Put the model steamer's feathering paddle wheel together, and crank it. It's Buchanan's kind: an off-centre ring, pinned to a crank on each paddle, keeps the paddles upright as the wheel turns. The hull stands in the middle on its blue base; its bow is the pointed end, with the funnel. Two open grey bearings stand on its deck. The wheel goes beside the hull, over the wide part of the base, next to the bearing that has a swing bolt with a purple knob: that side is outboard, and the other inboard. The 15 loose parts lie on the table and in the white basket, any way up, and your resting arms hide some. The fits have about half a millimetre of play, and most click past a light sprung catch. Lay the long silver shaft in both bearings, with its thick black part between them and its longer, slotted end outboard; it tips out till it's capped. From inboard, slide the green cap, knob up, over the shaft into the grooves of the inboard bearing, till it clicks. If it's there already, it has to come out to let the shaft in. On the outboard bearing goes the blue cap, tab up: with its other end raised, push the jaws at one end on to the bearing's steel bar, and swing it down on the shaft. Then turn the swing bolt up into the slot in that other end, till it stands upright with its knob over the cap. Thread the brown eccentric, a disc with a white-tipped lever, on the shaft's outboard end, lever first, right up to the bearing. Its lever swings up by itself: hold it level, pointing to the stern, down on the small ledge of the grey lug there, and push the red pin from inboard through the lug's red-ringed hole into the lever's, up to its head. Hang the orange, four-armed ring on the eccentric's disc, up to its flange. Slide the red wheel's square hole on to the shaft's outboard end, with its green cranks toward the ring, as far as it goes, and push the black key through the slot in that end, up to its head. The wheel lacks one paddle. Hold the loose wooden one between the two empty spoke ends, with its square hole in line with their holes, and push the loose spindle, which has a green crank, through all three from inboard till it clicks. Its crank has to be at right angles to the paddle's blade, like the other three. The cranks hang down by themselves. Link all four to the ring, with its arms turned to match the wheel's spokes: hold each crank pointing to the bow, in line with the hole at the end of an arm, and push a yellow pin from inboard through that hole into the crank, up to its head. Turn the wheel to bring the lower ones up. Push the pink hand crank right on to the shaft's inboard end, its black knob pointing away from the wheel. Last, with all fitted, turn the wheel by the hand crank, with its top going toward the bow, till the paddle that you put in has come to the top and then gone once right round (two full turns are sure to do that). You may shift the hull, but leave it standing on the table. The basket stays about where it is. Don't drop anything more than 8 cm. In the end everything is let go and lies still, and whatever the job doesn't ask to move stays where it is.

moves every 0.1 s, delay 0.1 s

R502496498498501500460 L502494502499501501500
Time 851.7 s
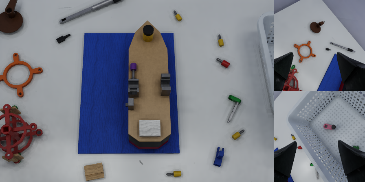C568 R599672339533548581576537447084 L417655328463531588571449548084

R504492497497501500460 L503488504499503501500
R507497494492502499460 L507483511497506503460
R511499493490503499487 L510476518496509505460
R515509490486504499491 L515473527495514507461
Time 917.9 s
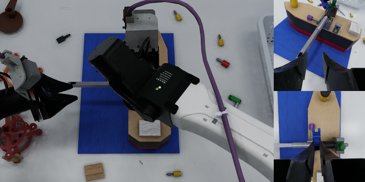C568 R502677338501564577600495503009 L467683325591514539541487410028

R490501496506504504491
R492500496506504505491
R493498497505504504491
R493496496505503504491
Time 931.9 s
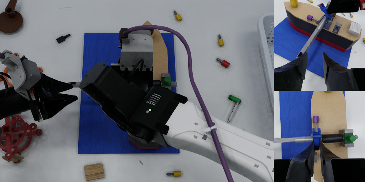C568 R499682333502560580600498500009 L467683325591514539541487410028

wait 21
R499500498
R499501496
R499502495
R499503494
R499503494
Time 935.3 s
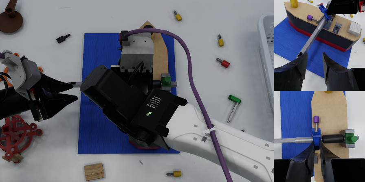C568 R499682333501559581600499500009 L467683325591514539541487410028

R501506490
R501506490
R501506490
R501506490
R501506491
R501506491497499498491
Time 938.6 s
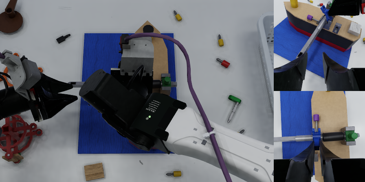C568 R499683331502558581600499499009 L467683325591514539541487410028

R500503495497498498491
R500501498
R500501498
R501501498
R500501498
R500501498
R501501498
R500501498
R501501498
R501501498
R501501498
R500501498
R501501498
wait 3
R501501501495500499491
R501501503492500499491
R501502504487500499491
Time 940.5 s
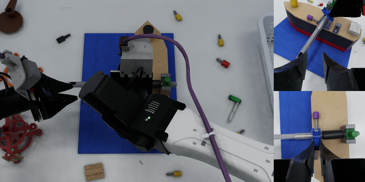C568 R499683330501560580600498500009 L467683325591514539541487410028

R501502505484500498491
R500503505483500498491
R500503503482500499491
R501503503482500499491
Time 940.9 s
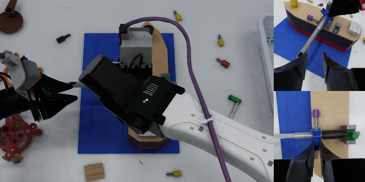C568 R499684331501572569600497501009 L467683325591514539541487410028

R501503503482500499491
R500503503482500499491
R500503503482500499491
R500504503482500499491
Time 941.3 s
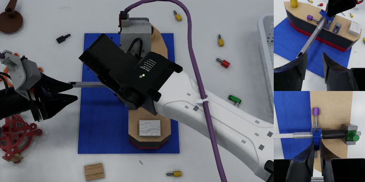C568 R499685332502581558600497501009 L467683325591514539541487410028

R500504502482500499491
R501504502482500499491
R501504502482499499491
R501504502483499499491
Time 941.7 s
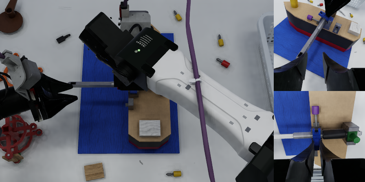C568 R499686333502591542600497500009 L467683325591514539541487410028

R501504502484499500491
R501503501487498500491
R500503501490498500491
R500502501493498500491
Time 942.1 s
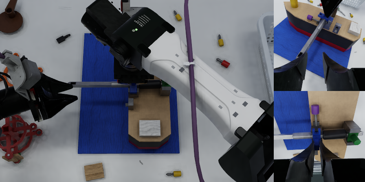C568 R499686334502595531600498500009 L467683325591514539541487410028

R500502502494498500491
R501501502496498500491
R501501502497498500491
R500501502
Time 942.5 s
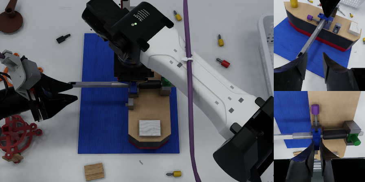C568 R499687334502596527600498500009 L467683325591514539541487410028

R501501502
R501501502
R501501502
R501501502
R501501502
hold
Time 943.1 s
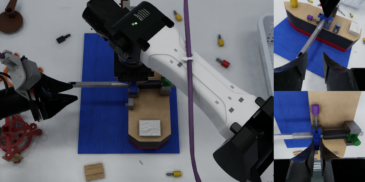C568 R499687334502596527600498501009 L467683325591514539541487410028

hold
hold
hold
hold
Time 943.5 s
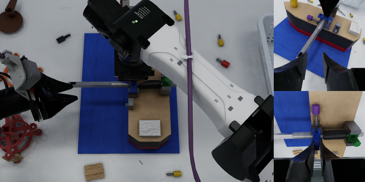C568 R499687334501597525600498502009 L467683325591514539541487410028

hold
R500501501500501499527
R500501501500501499527
R500501501500501500524
R498499504
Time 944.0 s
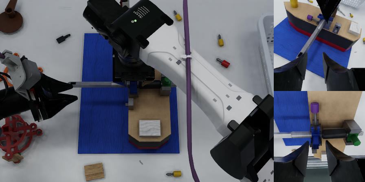C568 R499688333503598522600497502035 L467683325591514539541487410028

R497497506503501502500
R497497506504501501500
R497497507504501501500
R497496514508501502500
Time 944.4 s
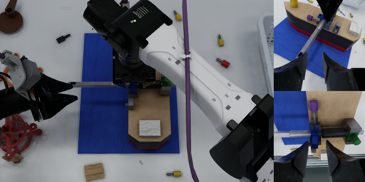C568 R500688332503598521600496503035 L467683325591514539541487410028

R497495521512501503500
R497495528515501504500
R498494533519501503500
R498490537521501504500
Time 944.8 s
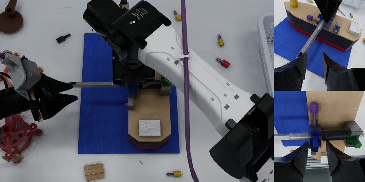C568 R500689333503598522600496503035 L467683325591514539541487410028

R497489542524502504500
R497492546525502504500
R497495548526503504500
R496500546524504504500
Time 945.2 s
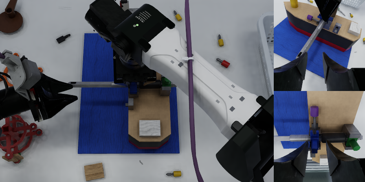C568 R500689334501596527600497505035 L467683325591514539541487410028

R496504547523504503500
R495508546522505502500
R495511546521505502500
R495515547520505501500
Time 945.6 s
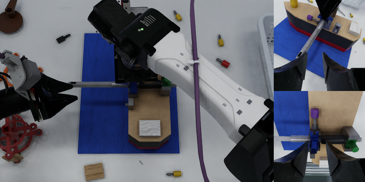C568 R500688335499595531600499506035 L467683325591514539541487410028

R495517547520505501500
R495518547520506501500
R495521548520506501500
R495524549520506500500
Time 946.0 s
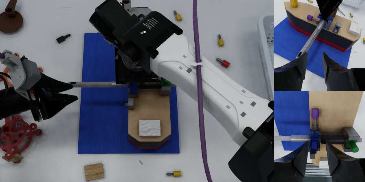C568 R500688335497594533600501507035 L467683325591514539541487410028

R495524549519506500500
R495525549519506499500
R495526549518506499500
R495526549518506499500
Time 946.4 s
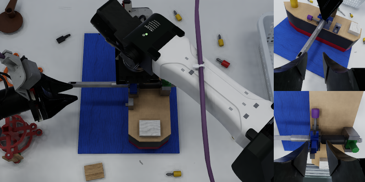C568 R500688335496594534600502507035 L467683325591514539541487410028

R495526549518506499500
R495526549518506499500
R495526549518506499500
R495526549518506499500
R495526549518506499500
R495526549518506499500
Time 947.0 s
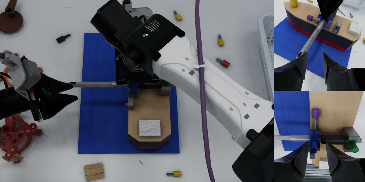C568 R500688335496594534600502507035 L467683325591514539541487410028

R495526549518506499500
R495526549518506499500
R495526549518507499500
R495526549518507499500
R495526549517507499500
R495526549517507498500
R500500500500500500500
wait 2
R499501505
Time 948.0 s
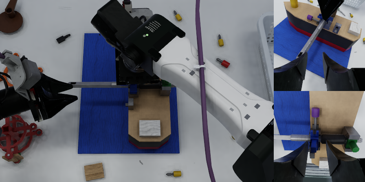C568 R500688334496594533600502507035 L467683325591514539541487410028

R498500507503501501500
R497499507503501501500
R497499507503501501500
R498494503502501501500
R498489499500500500500
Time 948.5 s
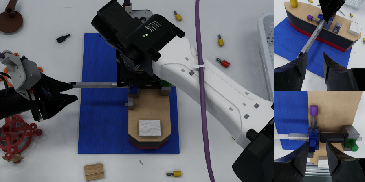C568 R501689333497595532600501508035 L467683325591514539541487410028

R497484500
R496480501
R496481502
R497483501
